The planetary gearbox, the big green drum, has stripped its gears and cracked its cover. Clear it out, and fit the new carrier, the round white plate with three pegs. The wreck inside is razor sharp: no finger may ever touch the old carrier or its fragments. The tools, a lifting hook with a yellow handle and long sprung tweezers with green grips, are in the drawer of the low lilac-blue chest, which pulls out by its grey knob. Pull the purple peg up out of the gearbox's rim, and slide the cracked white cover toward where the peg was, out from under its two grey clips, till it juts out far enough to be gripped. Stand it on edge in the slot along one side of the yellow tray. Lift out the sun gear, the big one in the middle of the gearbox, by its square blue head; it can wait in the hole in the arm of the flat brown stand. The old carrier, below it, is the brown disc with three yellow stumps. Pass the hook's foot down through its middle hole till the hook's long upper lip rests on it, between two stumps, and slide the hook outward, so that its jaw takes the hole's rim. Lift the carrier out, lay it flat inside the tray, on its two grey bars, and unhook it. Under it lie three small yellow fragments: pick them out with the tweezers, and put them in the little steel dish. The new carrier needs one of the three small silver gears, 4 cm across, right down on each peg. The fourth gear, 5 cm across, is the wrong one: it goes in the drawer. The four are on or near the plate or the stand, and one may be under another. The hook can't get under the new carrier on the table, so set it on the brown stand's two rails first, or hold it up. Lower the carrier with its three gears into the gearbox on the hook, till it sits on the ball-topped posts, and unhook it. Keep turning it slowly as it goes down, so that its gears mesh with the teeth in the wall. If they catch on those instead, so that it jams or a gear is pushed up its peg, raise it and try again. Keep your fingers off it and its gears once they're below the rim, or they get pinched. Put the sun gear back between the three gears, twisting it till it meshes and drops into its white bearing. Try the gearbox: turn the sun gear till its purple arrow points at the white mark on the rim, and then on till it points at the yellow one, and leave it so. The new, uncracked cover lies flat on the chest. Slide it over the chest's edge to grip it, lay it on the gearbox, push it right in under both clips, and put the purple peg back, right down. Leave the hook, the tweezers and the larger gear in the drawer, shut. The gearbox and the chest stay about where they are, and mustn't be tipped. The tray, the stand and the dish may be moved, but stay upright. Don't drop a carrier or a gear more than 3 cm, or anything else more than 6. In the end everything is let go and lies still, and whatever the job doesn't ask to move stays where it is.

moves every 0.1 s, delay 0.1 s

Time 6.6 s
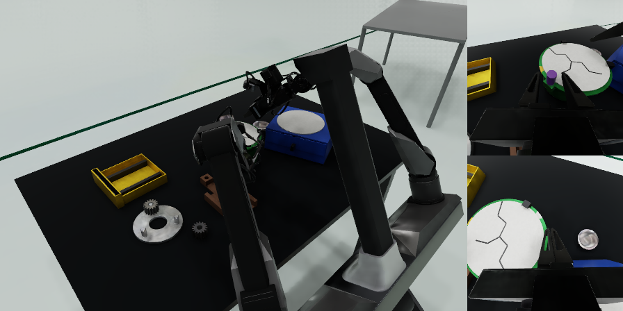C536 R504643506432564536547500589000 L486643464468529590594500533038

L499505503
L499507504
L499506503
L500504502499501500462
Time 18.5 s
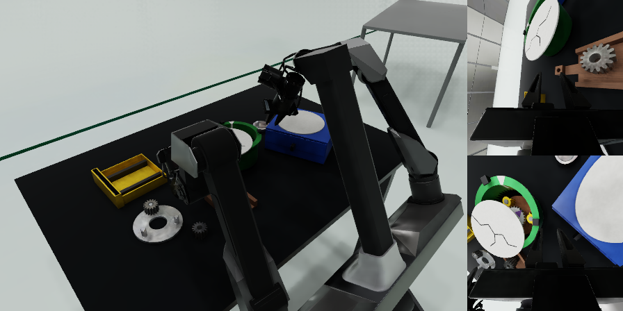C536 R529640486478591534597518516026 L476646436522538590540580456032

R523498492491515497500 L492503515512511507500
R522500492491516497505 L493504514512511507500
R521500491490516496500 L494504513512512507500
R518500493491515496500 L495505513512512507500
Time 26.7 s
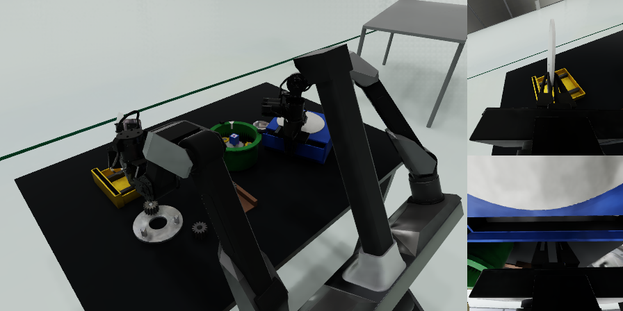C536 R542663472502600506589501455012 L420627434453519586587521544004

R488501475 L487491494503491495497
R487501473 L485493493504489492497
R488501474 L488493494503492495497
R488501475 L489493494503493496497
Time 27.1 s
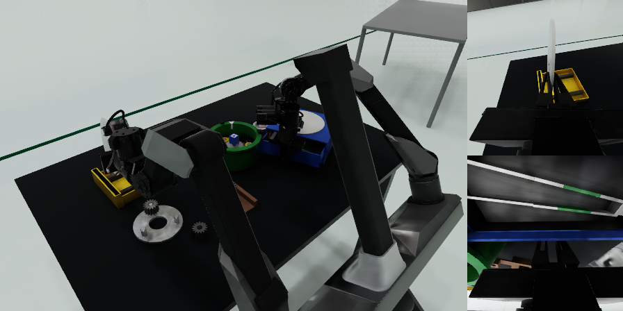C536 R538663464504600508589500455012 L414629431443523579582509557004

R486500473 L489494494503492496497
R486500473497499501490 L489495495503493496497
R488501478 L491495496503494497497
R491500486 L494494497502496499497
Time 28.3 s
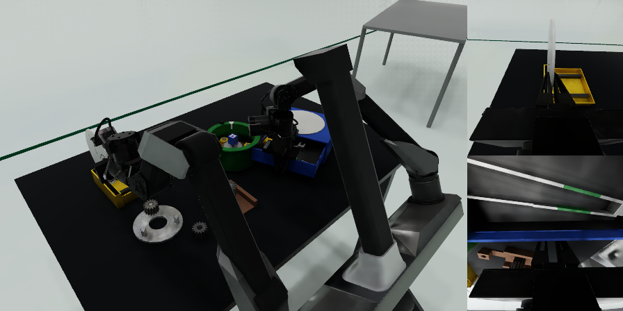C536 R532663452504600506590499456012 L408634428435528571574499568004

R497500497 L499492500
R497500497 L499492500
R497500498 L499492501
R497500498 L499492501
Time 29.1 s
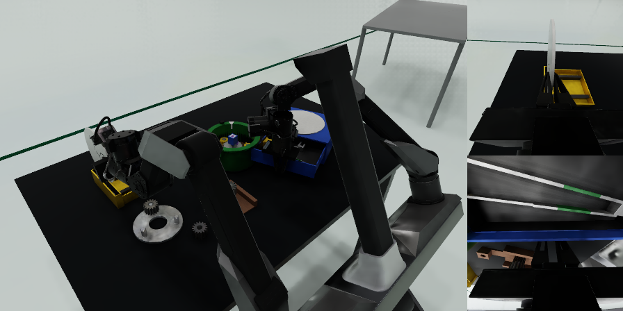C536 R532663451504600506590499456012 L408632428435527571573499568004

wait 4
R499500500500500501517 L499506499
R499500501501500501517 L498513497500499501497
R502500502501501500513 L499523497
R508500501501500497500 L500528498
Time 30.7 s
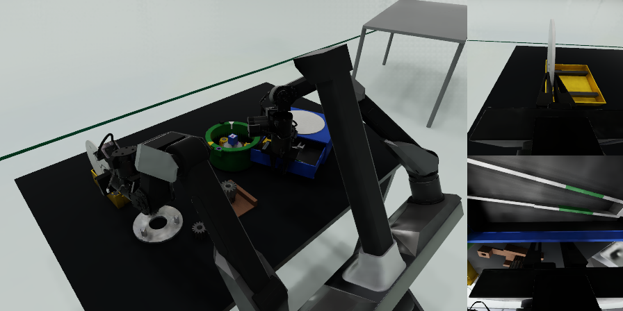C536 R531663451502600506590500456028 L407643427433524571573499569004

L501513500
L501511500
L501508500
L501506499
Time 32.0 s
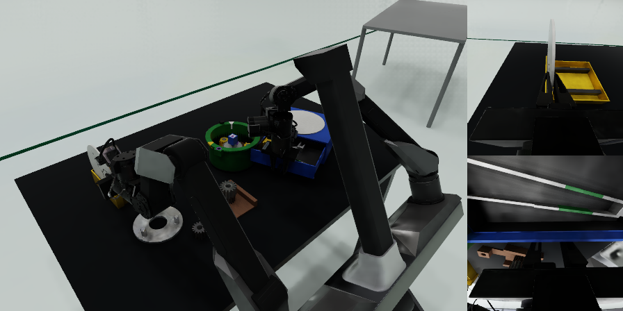C536 R531663451502600506590500456028 L408646427434526570572499569004

R499488499 L500500500500500500540
R499476498 L500500500500500500540
R498473496500493502500 L501500500500500500530
R499476496500487503500 L501500500500501500511
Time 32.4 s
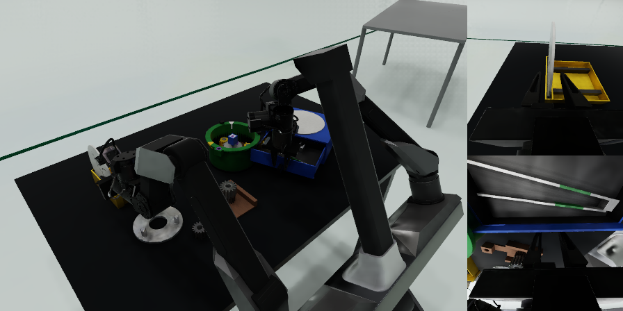C536 R531656450502600506591501458028 L407646427433526570572499569042

R502481498500483503500
R503482501500481503500
R504484505500481503500
R504486507500482502500
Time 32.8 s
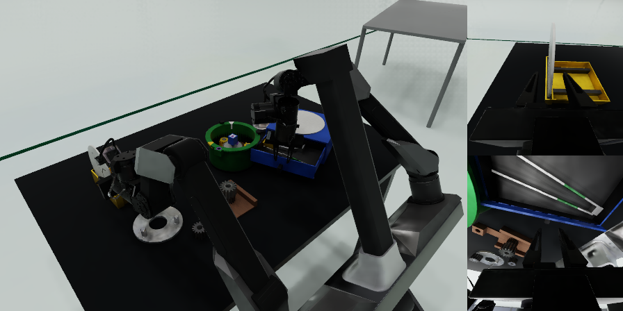C536 R533650450498600506599503485028 L407646427433526570572499569044

R504488510500482501500
R505489513500482501500
R507491516500482500500
R506491517500482500500
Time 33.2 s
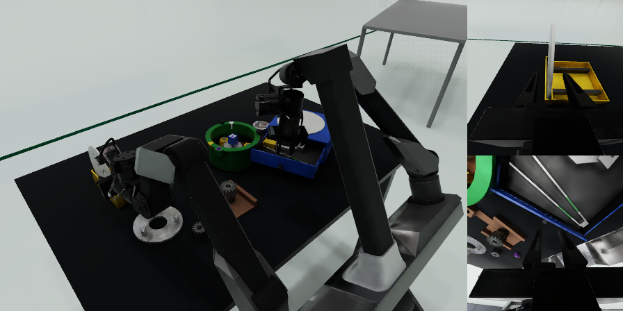C536 R535647454496600506599503514028 L408646427434525570573499569044

R506492519500483500500
R507493520499483500500
R507493521499482501500
R507493522500482501500
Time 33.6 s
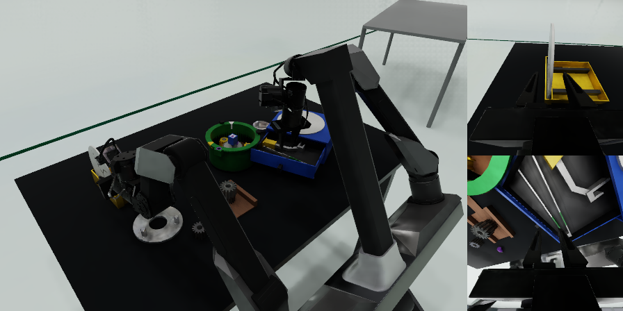C536 R537644461496600505591502542028 L408646427434525570573499569044

R507493522500483501500
R506494521499483501500
R505494520499483501500
R505495519500483501500
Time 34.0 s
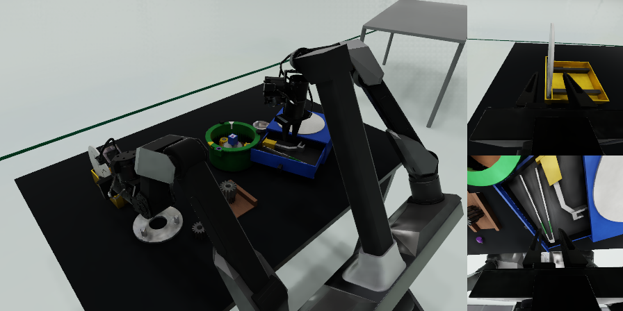C536 R540643468495600503576502565028 L408646427434526570573499569044

R503497512500491501500
R503497511499490500500
R503498511499485499500
R502499509500491499500
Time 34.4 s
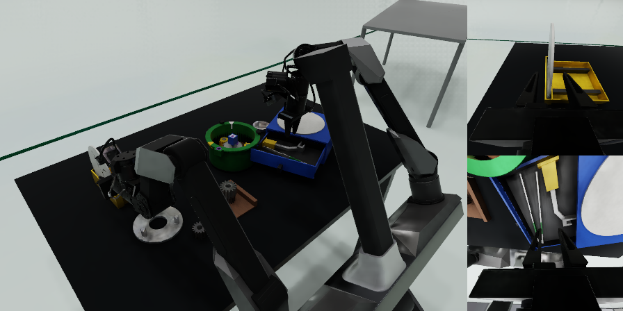C536 R541641473495600502561502579028 L408646427434526570573499569044

R501501505499490498500
R501503503499483496500
R500507503499489496500
R499510501499496498500
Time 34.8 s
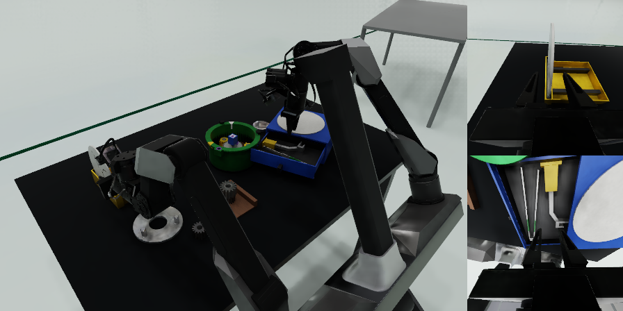C536 R542641475498600500547501588028 L408646427434526570573499569044

R500511501499497498500
R500509501500497499500
R499506501
R500504501
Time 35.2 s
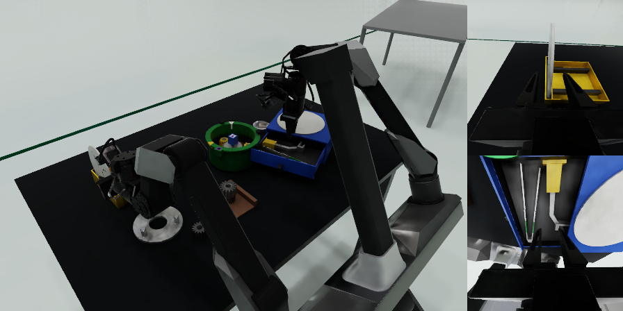C536 R542645474499600500544500590028 L408646427434526570573499569044

hold
hold
hold
hold
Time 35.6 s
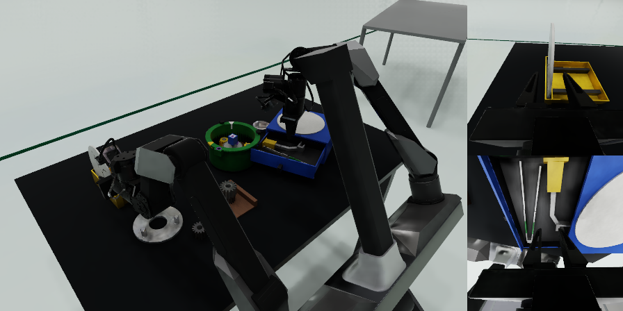C536 R542645474500600500544500590028 L408646427434526570573499569044

hold
hold
hold
L508497492
L515494483
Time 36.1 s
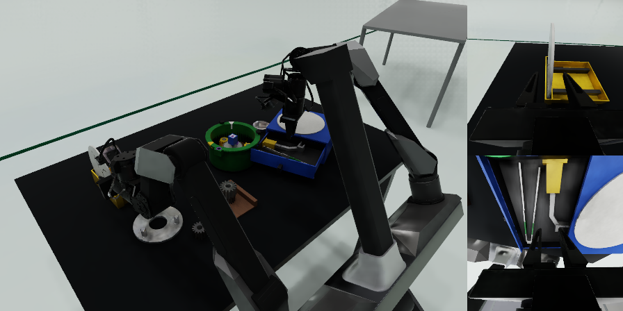C536 R542645475500600500544500590028 L409646426434526570573499569044

L522491482
L525489485500501500500
L529490500499504499500
L533491513497506499500
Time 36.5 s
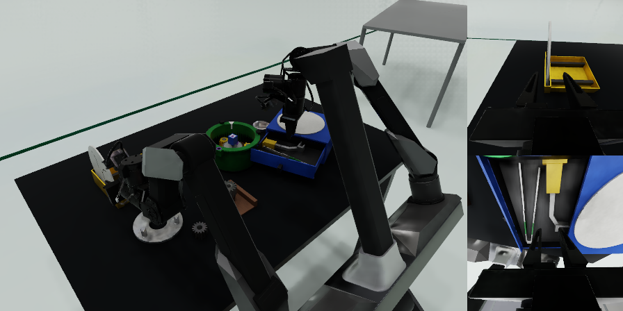C536 R542645475499600500544500590028 L417644421435527571574500567044

L526493515498506499500
L525493516499506499500
L528495519498506499500
L534495523497507498500
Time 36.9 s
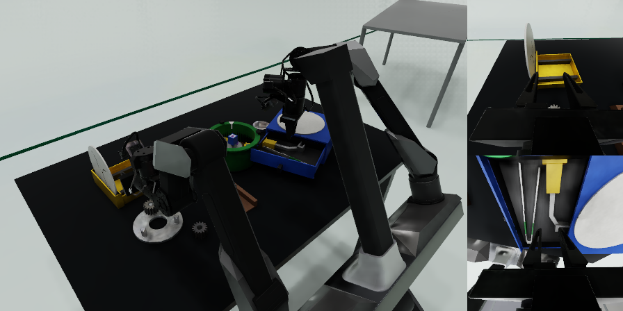C536 R542645475499600500544500590028 L428642427442530575579501561044

L523495516499505498500
L522494518499505499500
L525495521498506499500
L532494526498508498500
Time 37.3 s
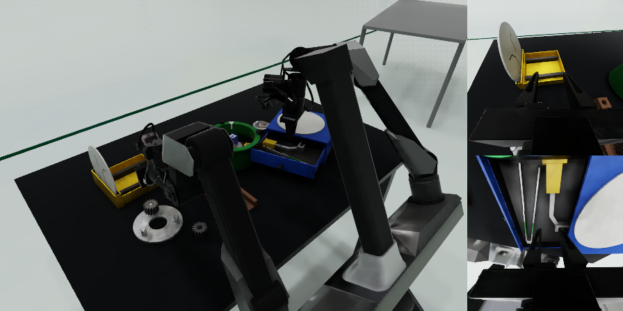C536 R542645475499600500544500590028 L438641434448535578584502554044

L521494517499505499500
L522494518499505499500
L526496521498506499500
L532495526498508499500
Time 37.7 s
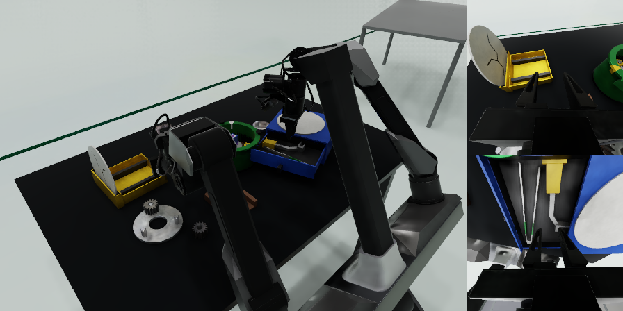C536 R542645475499600500544500590028 L447640442455538581588502548044

L521496517499505499500
L521497518499505499500
L526498521498506499500
L532497526498508498500
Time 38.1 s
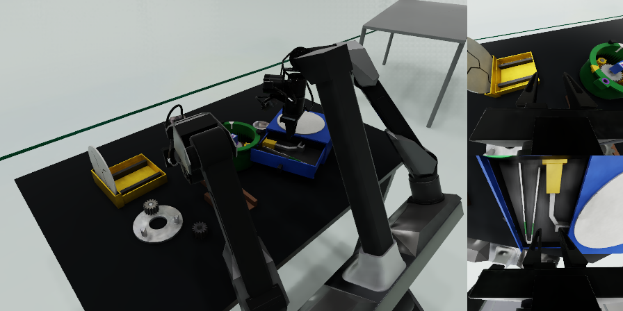C536 R542645475499600500544500590028 L456638449462540583591503541044

L522499517498505498500
L522500517498505499500
L527500521497506499500
L533499525497507498500
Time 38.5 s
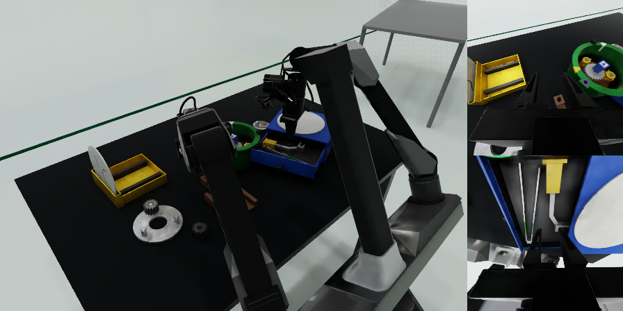C536 R542645475499600500544500590028 L466637456469543585594502533044

L522500517498505499500
R497505502 L523501517498505499500
R495510505 L528502520497506499500
R494514506 L534501525497508499500
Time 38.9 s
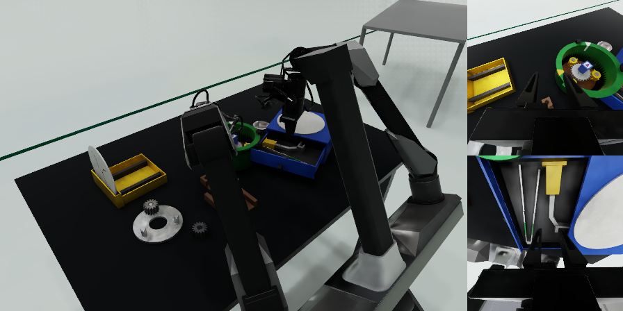C536 R541646476498600500544501590028 L475636463476546585596502526044

R496512503 L523502517498505499500
R496514502 L523503517498505499500
R495516504 L528504520497506499500
R494518505 L532504523497507499500
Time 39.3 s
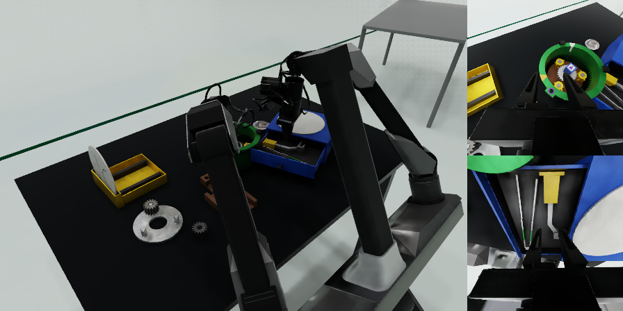C536 R539650478498600500544501590028 L485636471483549586598501518044

R496514503 L523505516498505499500
R497514501 L519507514498504499500
R499513501 L518507514498504500500
R500513500 L518507513498504500500
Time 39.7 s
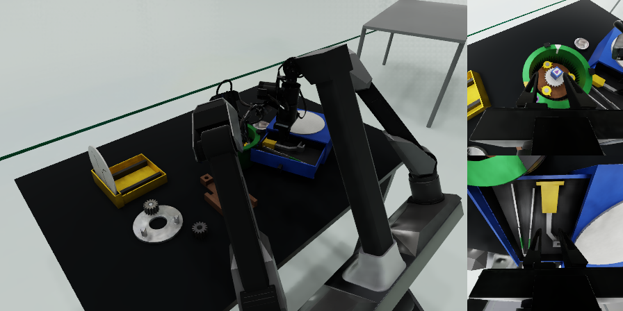C536 R537655479498600501544500590028 L492638477489551585599501512044

R500510500 L514507510498503500500
R500509499 L509509507
R500508499 L505510505
R500507499 L504511503
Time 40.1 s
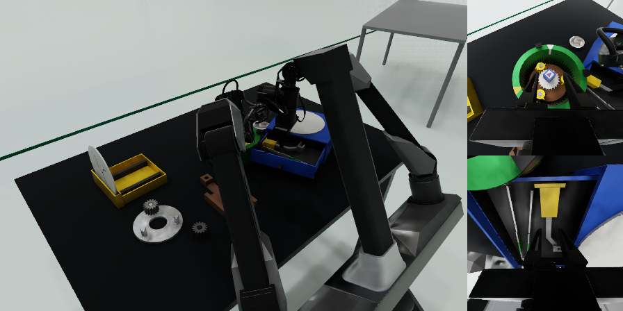C536 R537658479498600500544500590028 L496640479491552585600501510044

R500507499 L503510503
R500507499 L502509503
R501507499 L502510503
R500506499 L502509502
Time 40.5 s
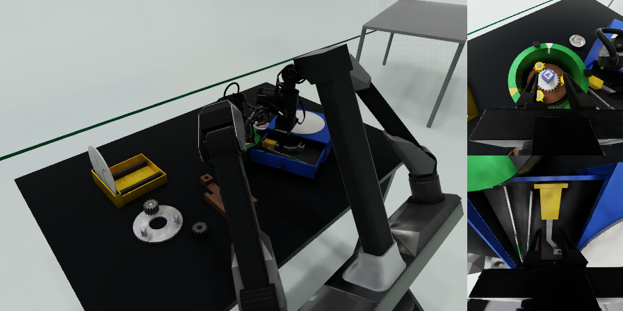C536 R537659479498600500544500590028 L496642480491552585600501510044

R500505499499500500473 L501506501
R500503500499500500473 L501504501
R501502500500500499486 L500503501
R501501500500500499491 L501503500
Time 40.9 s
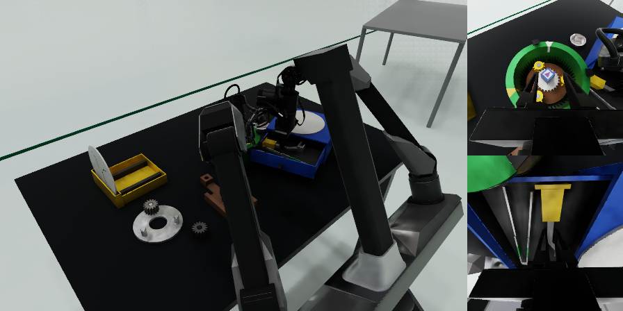C536 R537660479498600500544501590010 L496644481491552585600501510044

R501502500500500499491 L501502500
R501502500500500499491
hold
hold
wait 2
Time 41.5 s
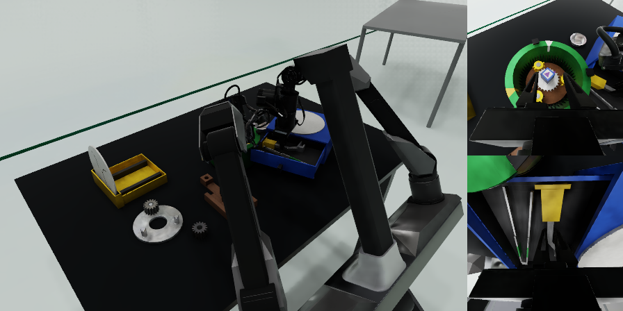C536 R537660479498600499544501590010 L496644481491553585600501510044

hold
R501496499
R502490499
R503486498
R501483499
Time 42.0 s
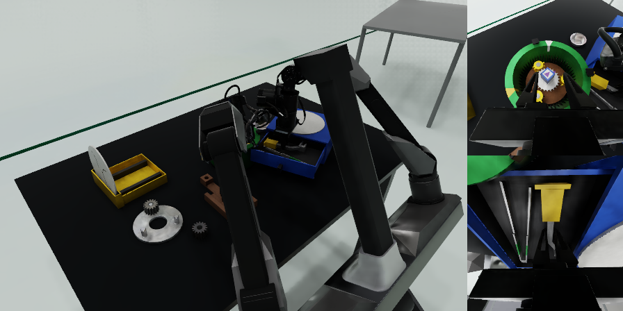C536 R539659479501600499544501590010 L496644481491553585600501510044

R496486492
R492490486
R492487487
R495483492
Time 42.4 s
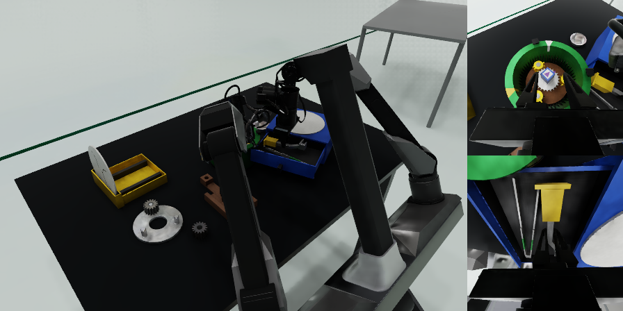C536 R538655475500600499544501590010 L496644481491553585600501510044

R497472499501499504491
R498463503501498506491
R498473503501499505491
R500475511502497512491
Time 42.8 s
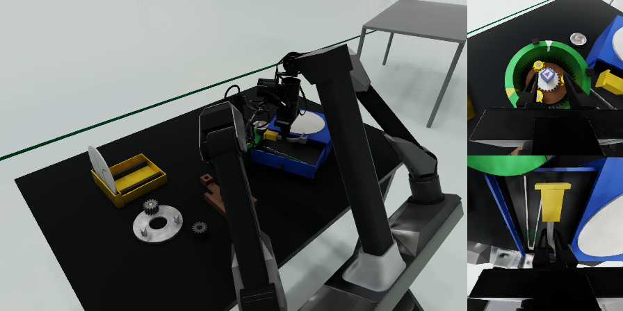C536 R537646476497600500544502590010 L496644481491553585600501510044

R504473519502494517491
R509467528503496521491 L498502501500492499500
R509464530505497524491 L497503501500484499500
R512468529505496523491 L501505502500482499500
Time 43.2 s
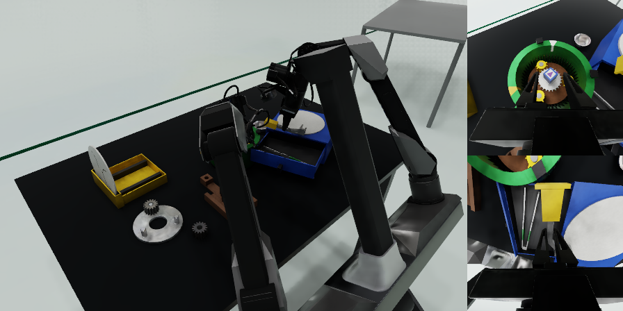C536 R538641484475597501533508594010 L494645481481553583598502521044

R514471529505496523491 L504506502500482499500
R514474529506497523491 L503506502500481499500
R514475527507497522491 L503506503501482499500
R515476526508497521491 L502506503501482499500
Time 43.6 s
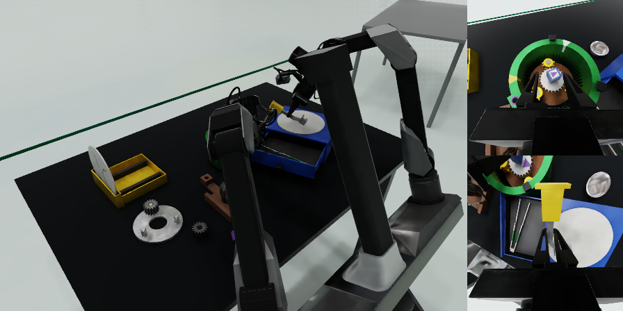C536 R542634495448585502523511597010 L494647481459553574588501548044

R515477525508497521491 L501506503500482499500
R515478524508496521491 L502506503500482499500
R515480523509496521491 L502506503500481499500
R515482521508497518491 L503508504500486499500
